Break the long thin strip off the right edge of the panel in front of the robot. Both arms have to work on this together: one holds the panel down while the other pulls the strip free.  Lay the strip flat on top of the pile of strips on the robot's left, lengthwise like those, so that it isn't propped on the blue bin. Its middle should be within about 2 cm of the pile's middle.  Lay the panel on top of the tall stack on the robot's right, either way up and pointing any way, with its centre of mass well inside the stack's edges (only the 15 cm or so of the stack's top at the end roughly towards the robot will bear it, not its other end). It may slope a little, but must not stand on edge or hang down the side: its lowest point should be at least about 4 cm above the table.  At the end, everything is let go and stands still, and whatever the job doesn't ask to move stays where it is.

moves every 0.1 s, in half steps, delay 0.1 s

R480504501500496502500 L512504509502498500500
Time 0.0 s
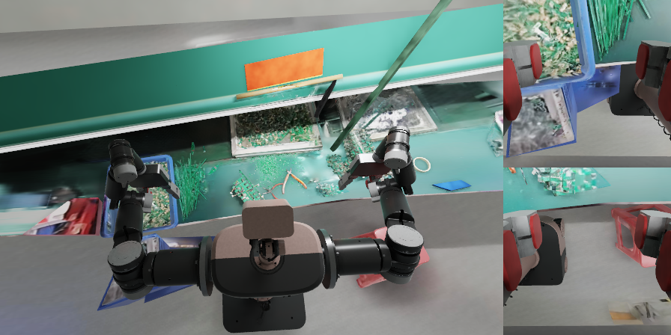C562 R609774368500600502600500502104e630721344 L395771355499600501600501503104e375719331

R460506500502492502500 L523506517506494498500
R432510498504486502489e494494506 L539512526510490497495e488498495
R408516499504480504489e492490508 L552516535512486495494e486498495
R398520498504480506491 L560522543514484497494
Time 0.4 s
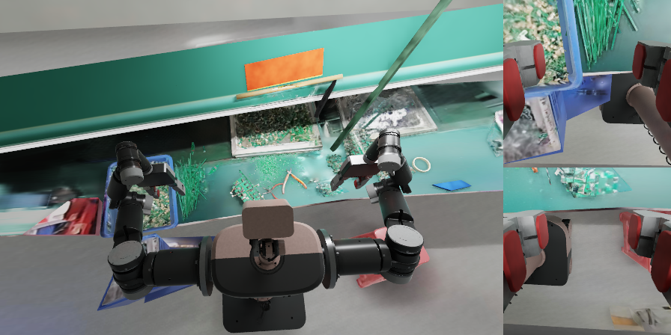C562 R594776368497600503599503510096e626722346 L403774361501600508599498510099e377720332

R382520499506478506490 L575526552516482495495
R374520497506474506489 L581528553516482495494
R374520497506474508491e437508512 L583528553516480495500
R376522497504476508489e439508509 L583526553518480493495
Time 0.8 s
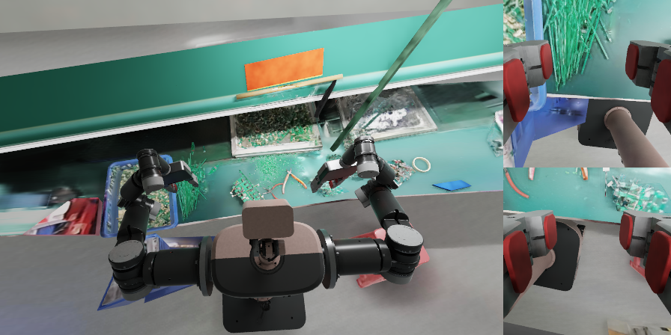C562 R571780369490599507597508524075e616723348 L418779372502598519597493523086e383725333

R376522495504476506491 L583526553518482493500
R374520495506476506490 L583528553516482495495
R374520497506476508490 L583528553516480495500
R374520495506476508489 L583528553518480495495
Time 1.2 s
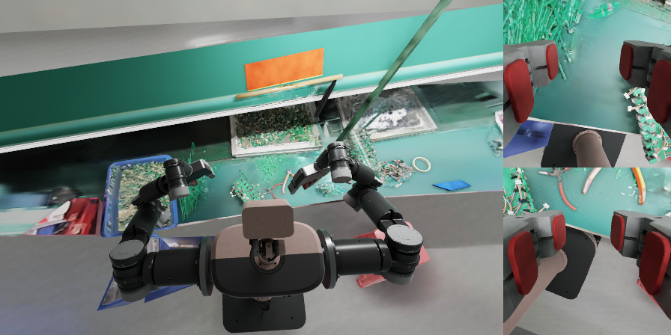C562 R539785369482598508590513543054e600725349 L439786386503594535591483538073e396732334

R376520495506476506491 L583528553518482495500
R376520495506476506490e421508483 L583528553516482493495e581540485
R376520495504476506492e419508477 L583528555516480493500e589542477
R374524491504474508488 L583536549516478493494
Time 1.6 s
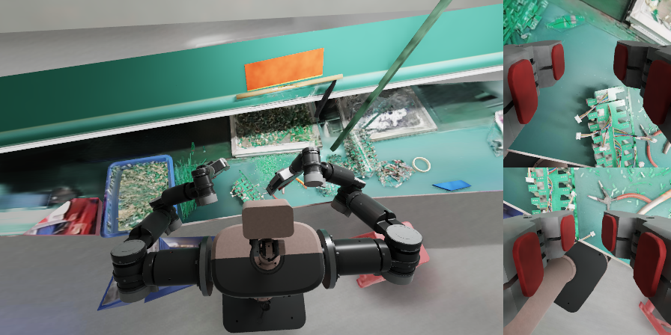C562 R512790369475596508580516558035e585725346 L457792399501588548584473548060e411739332

R376526493505474510489 L575538546518478495495
R402542494504482506492 L554542535512486497500
R426554494502490502493 L537550520504492496500e540530468
R454546493502492500500 L517540513502494498500e526526471
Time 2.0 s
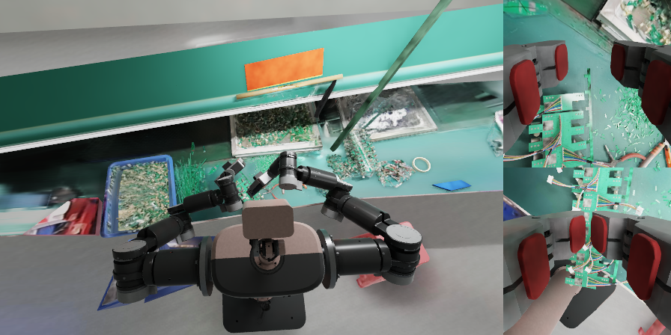C562 R490799369469595508571518568015e575726343 L470801407497582557577466554052e423744327

R474534493502494500500 L510530505
R488518493e489518487 L504516502
R496504494e493514490 Le504508492
R496498494 Le502508492
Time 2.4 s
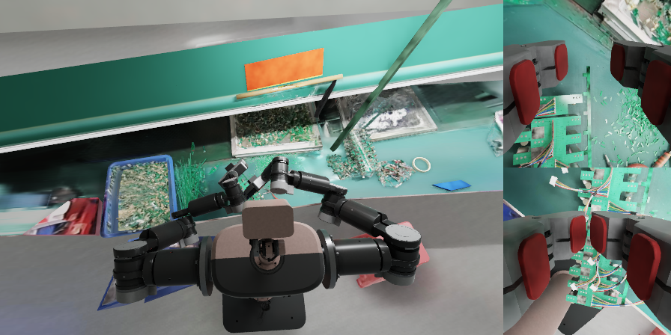C562 R487804369469595508569517570016e571728340 L472805408497582557577465554053e426747324

R498496496
R498498496
R498498496
R498498496
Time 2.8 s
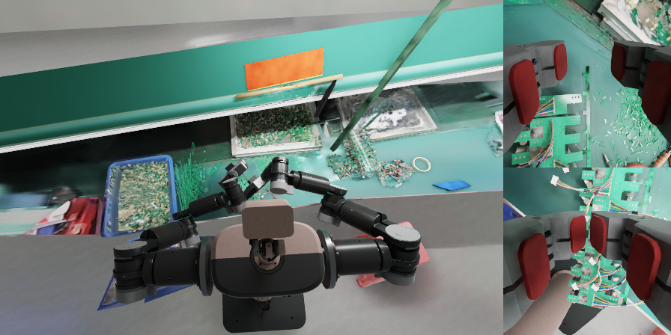C562 R487804369469595508569517570016e571728340 L472805408497582557576465554054e427747323

R498498496
R498498496
hold
R498498496
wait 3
R500518500 L504516504502500500487
R502536500500498500500 L510532509502498500487
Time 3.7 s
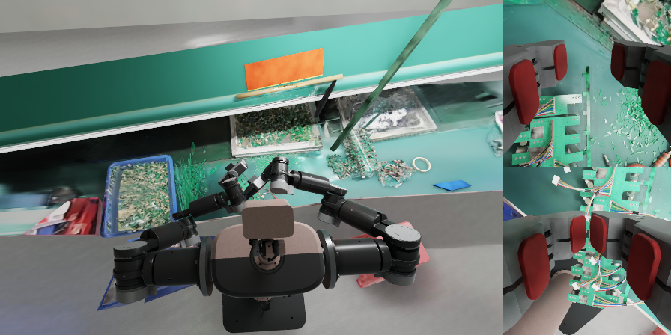C562 R486804368468595508569517571016e571729340 L472806408497582558576464554041e427748322

R504544498 L510536507500498500494
R504548498 L510532507500500500492e521518475
R502534498e497528484 L508528506e524518471
R500520500e493522484 L508530500
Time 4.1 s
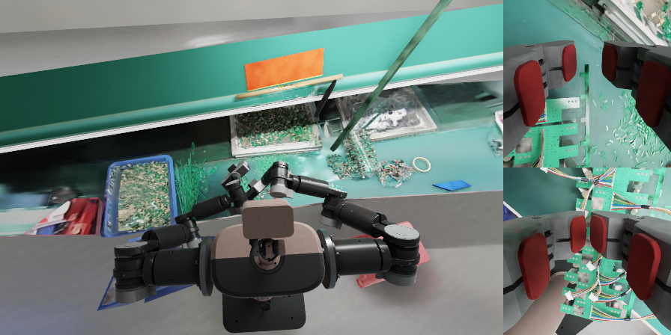C562 R488814369469595508568516571016e572733338 L474813410497581558576464555030e429750320

R496514496 L506524504
R500514498 L506522504
R500508500 L504512502e511506489
R500506498 Le509504490
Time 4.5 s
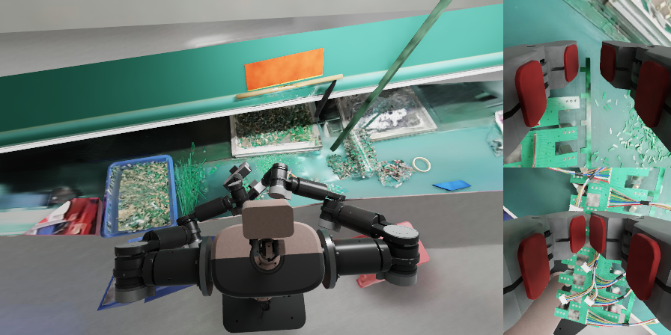C562 R488815369469595508568517571016e572736337 L475817411497581558576465554029e431751318

hold
hold
hold
L500502498500500500495
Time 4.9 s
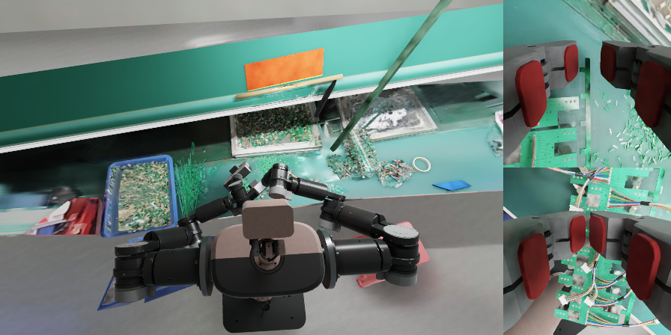C562 R488815369469595508568517571016e572736336 L475817411496581558576464554030e432751317

L502502496500498500495
L500502498500498500493
L500502500500500500492
L500504500500500500496e509504488
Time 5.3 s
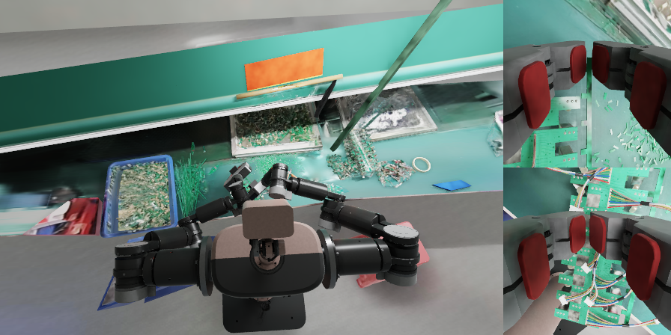C562 R488815369469595508568517571016e572736336 L475818411496581558576465555015e432751317

Le511504489
hold
L502502500
L508500504500504500500
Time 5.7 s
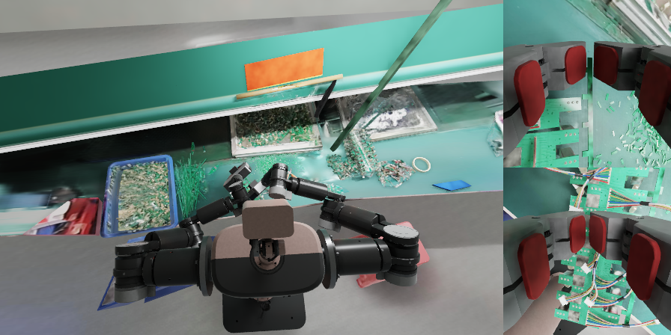C562 R487815369469595508568517571015e572736336 L475818411496581558576465555010e433752316

L512496509502506500500
L514496509502508500500
L516496509502510502500
L519494511502512502500
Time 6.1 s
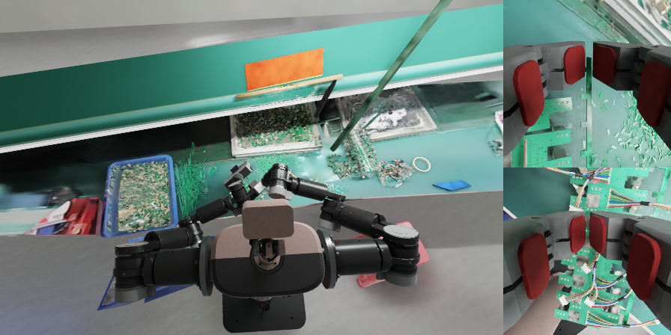C562 R487815369469595508568517571015e572736336 L478817413499581559579465550010e433751316

L525492513502514502500
L523494513502514502500e504500498
L523494513504514500500e502502496
L525492511502512500500
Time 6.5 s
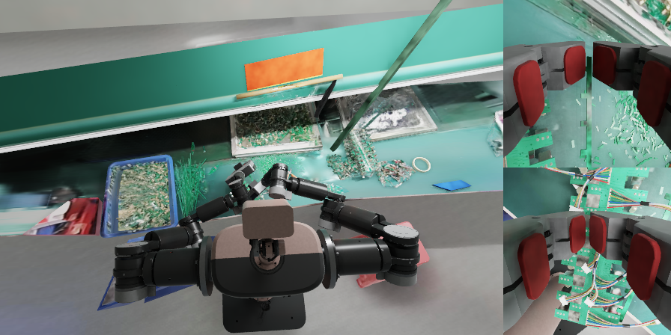C562 R487815369469595508568517571015e572736336 L483816416505579561584464540010e433750317

L525488511502512502500
L525482511502506500500
L522478509
L514484505
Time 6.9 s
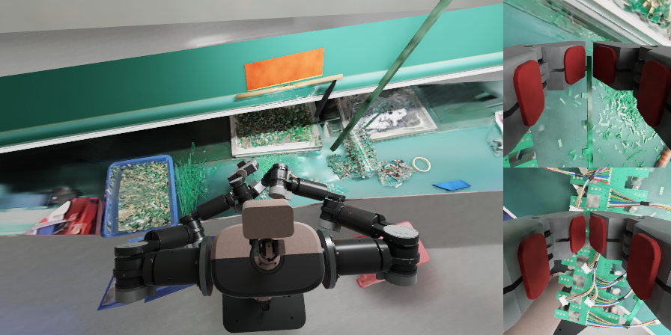C562 R487815369469595508568517571015e572736336 L489813418507579561587465535010e434748318

L504496500
hold
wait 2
R504486498
R506470494
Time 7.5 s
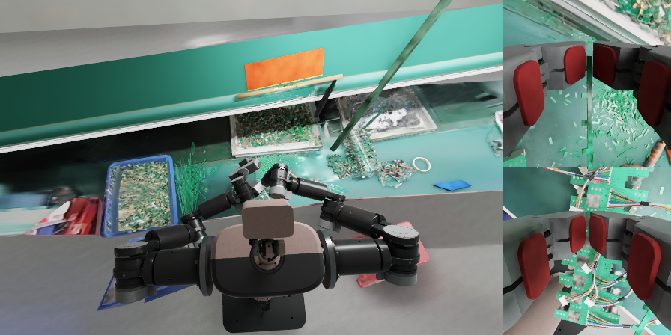C562 R488814368469595508568517572016e572735337 L490811418508579561587464535010e436747319

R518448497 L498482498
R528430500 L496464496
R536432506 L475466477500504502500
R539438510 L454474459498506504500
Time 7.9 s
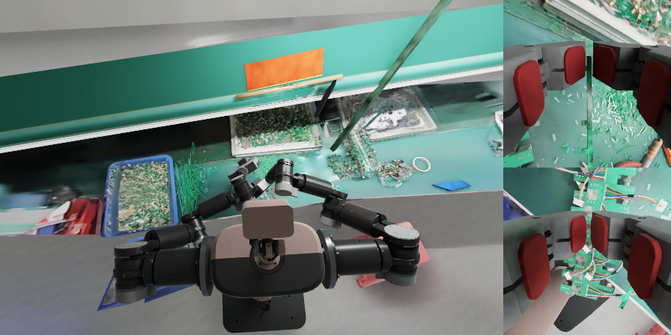C562 R494802367469595507568517572016e574733339 L487805416508579561587465534010e433749318

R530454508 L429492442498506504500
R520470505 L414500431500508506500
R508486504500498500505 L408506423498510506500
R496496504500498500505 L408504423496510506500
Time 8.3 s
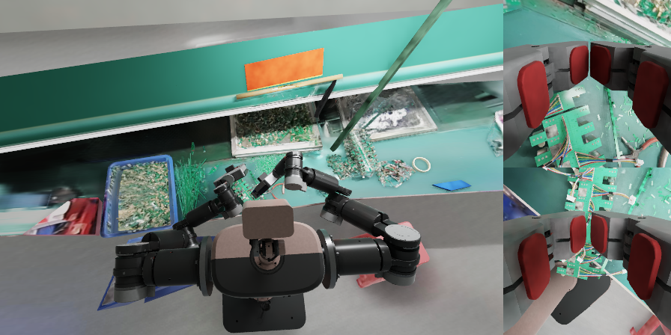C562 R499795369469595507568517572020e576731341 L469805401508580559591469529009e423759312

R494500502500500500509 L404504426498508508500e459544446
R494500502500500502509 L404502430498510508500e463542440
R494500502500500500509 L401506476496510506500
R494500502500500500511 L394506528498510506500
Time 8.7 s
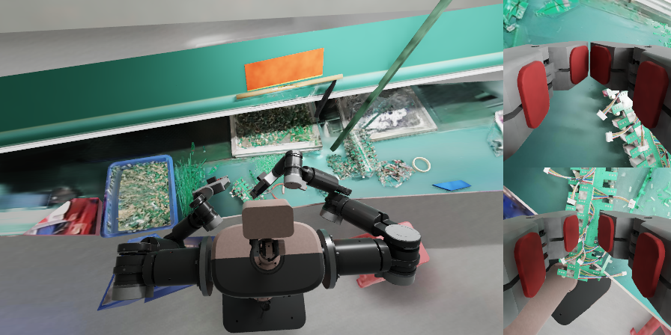C562 R498795369469595507568517572035e576730341 L448806389508582556594476522009e411765305

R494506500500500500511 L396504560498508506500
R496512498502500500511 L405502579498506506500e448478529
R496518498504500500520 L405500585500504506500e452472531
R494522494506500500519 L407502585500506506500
